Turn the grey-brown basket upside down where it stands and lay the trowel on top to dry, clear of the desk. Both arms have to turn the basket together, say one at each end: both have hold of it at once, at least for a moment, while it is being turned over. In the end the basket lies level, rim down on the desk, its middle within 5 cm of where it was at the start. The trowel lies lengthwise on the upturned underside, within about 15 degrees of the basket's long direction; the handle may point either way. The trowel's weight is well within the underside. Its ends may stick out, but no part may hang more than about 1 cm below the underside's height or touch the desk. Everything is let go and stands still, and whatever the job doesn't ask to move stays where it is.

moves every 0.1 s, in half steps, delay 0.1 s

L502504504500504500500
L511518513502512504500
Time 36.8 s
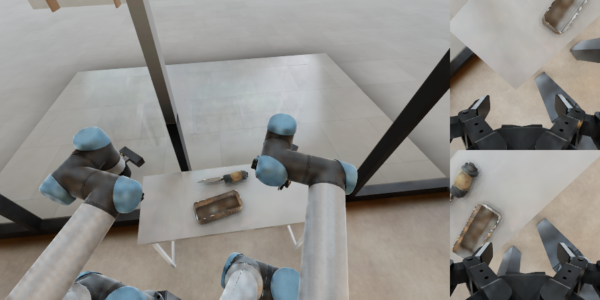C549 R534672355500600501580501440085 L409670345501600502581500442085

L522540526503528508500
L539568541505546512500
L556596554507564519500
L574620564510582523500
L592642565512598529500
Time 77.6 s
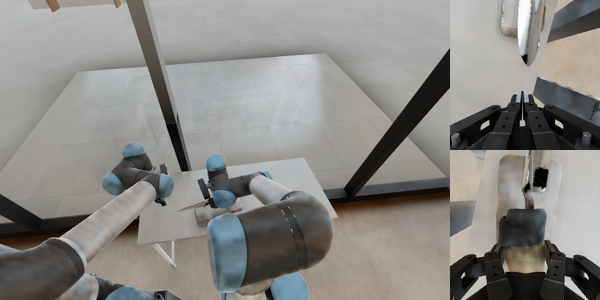C549 R485732369500600500460500592049 L423713357518595477537471412002

hold
R500512502
R500522502
R500528502
R500532502
R502530500
R502526500
R502520498
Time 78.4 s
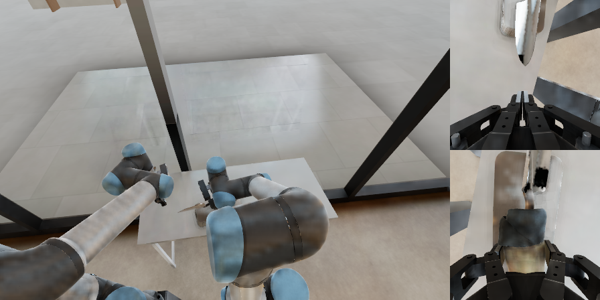C549 R485736370500600500460500592049 L423713357518595477537471412002

R502516498
R502512498
R502508498
R500506500500500500529
R500504500500500500529
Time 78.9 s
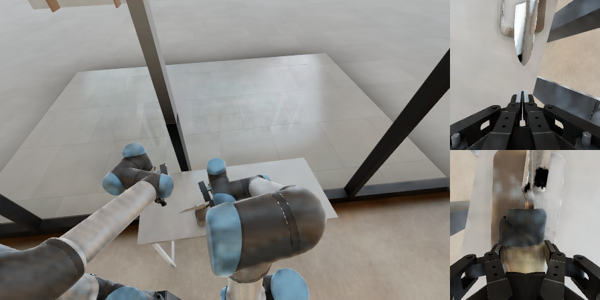C549 R485738370500600500460500592049 L423713357518595477537471412002

R502502500500500500529
R502502498500500500529
R502494498500500500528
R500486498500500500514
R500472500
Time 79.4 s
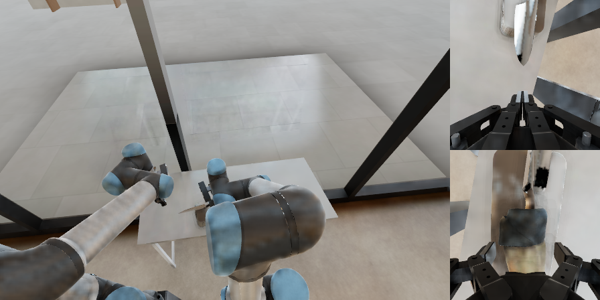C549 R485738370500600500460500592078 L423713357518595477537471412002

R500462500
R500454502
R500448502
R500446502
R500444504
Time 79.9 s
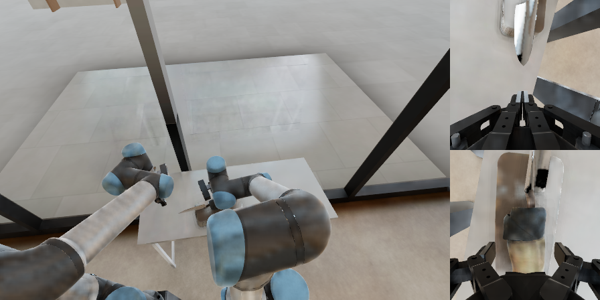C549 R485733369500600500460500592078 L423713357518595477537471412002

R500454504
R500454504
R500454504
R500450502
R500448502
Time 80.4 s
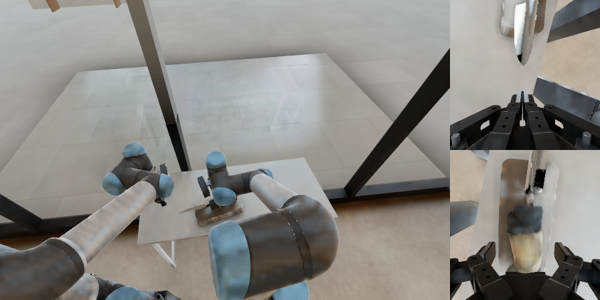C549 R485727369500600500460501592078 L423713357518595477537471412002

R500446502
R500446504
R500458504
R500470504
R500480502
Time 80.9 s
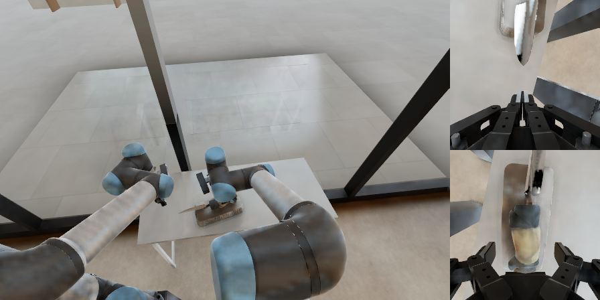C549 R485720369500600500460501592078 L423713357518595477537471412002

R500486502
R500490502
R500494502
hold
hold
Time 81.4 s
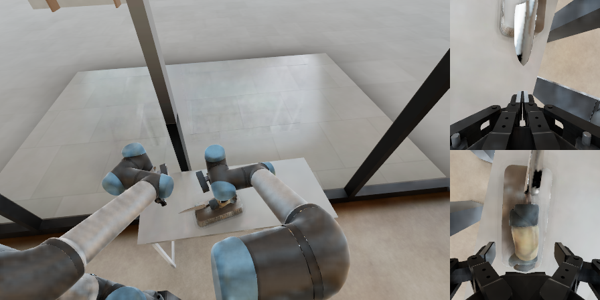C549 R485718370500600500460500592078 L423713357518595477537471412002

hold
hold
hold
hold
R500504500
